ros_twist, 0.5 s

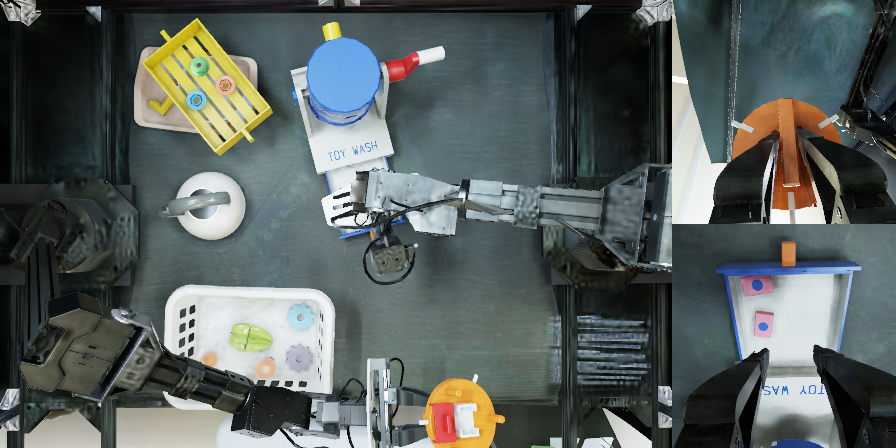R 60 -46 86, 0 -1 -100, -24 97 -1, 33. L -240 -139 255, 10 -95 28, 97 3 -26, 12. Camera 8 16 870, 1 -1 -100, 0 -100 1

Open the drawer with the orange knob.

right_twist: {linear: {x: 0.024, y: -0.028, z: -0.065}, angular: {x: -0.26, y: -0.05, z: -0.20}}
right_gripper: {position: 0.026}
left_twist: {linear: {x: 0.000, y: 0.000, z: 0.000}, angular: {x: 0.00, y: 0.00, z: 0.00}}
left_gripper: {position: 0.000}
